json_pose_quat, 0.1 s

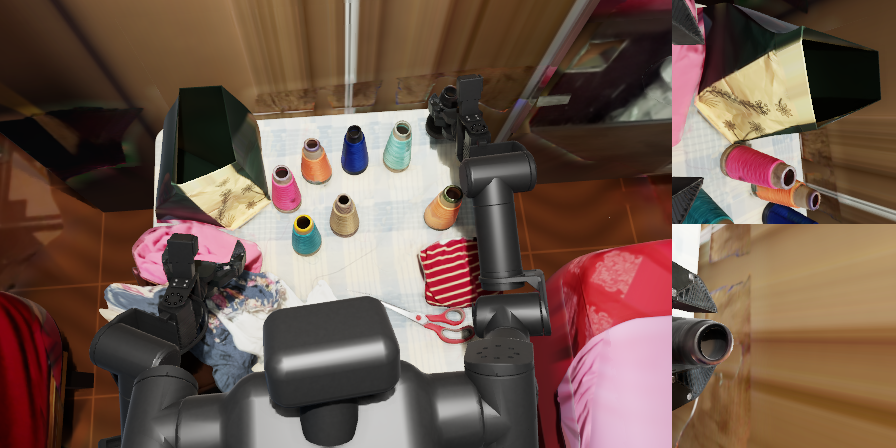R 679 -311 171, 81 5 -59, 6 -100 0, 46. L 363 223 230, 78 -12 -62, -16 -99 0, 108. Camera 27 -20 1331, 30 -1 -95, -7 -100 -1
{"right": {"position": [0.679, -0.311, 0.171], "rotation": [0.015, -0.890, -0.027, -0.454], "gripper": 0.046}, "left": {"position": [0.363, 0.223, 0.230], "rotation": [0.035, 0.897, -0.071, 0.435], "gripper": 0.108}}

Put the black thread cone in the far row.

{"right": {"position": [0.691, -0.309, 0.150], "rotation": [0.014, -0.892, -0.026, -0.452], "gripper": 0.028}}
